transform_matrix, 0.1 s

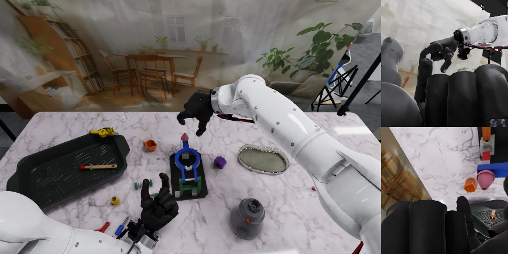R 590 -23 180, -17 12 -98, -68 -73 3, 54, tips -32 -115 189, -16 -189 203, -24 -135 99, -2 -129 88, 10 -129 84. L 396 92 156, 70 34 63, 46 -89 -3, 31, tips -17 135 199, -3 170 190, -23 135 90, -9 132 79, 7 126 76. Camera 96 -11 705, 68 0 -73, 0 -100 1
right matrix: 0.710 -0.684 -0.167 0.590 -0.675 -0.729 0.119 -0.023 -0.203 0.028 -0.979 0.180; gripper: 0.054; thumb: -0.032 -0.115 0.189; index: -0.016 -0.189 0.203; middle: -0.024 -0.135 0.099; ring: -0.002 -0.129 0.088; little: 0.010 -0.129 0.084
left matrix: -0.551 0.460 0.696 0.396 -0.313 -0.887 0.338 0.092 0.773 -0.031 0.633 0.156; gripper: 0.031; thumb: -0.017 0.135 0.199; index: -0.003 0.170 0.190; middle: -0.023 0.135 0.090; ring: -0.009 0.132 0.079; little: 0.007 0.126 0.076

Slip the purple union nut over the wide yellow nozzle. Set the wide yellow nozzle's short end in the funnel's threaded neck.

right matrix: 0.706 -0.692 -0.147 0.586 -0.689 -0.720 0.081 -0.048 -0.162 0.044 -0.986 0.172; gripper: 0.058; index: -0.017 -0.190 0.203
left matrix: -0.526 0.467 0.710 0.395 -0.265 -0.884 0.385 0.095 0.808 0.015 0.589 0.155; gripper: 0.034; thumb: -0.016 0.136 0.198; index: -0.003 0.169 0.190
